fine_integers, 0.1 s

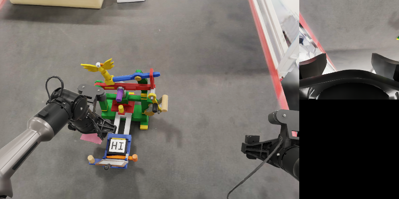R 278 -312 232, 62 -1 -79, 3 100 1, 85. L 365 148 118, 20 -5 -98, 26 97 0, 65. Camera 22 -23 795, 56 0 -83, 1 -100 0
27775,-31218,23208,473,24776,12,8546,36483,14841,11807,3789,29092,-408,6506

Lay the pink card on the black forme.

27777,-31209,23210,492,24773,34,8580,36462,11905,11293,2419,28820,-187,6144
